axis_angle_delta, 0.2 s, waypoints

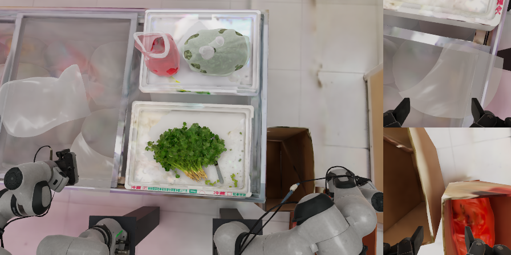R 189 -785 -40, 0 2 -100, -22 -97 -2, 62. L 314 400 191, 14 -9 -99, -98 -14 -13, 89. Camera 288 -206 1403, 16 8 -98, 1 -100 -8

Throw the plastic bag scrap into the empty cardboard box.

right position: -4.9 -2.8 2.5; rotation: -0.11 -0.03 -0.99 4.1; gripper: 6.3
left position: -0.4 0.8 -3.5; rotation: 0.26 0.13 -0.96 13.9
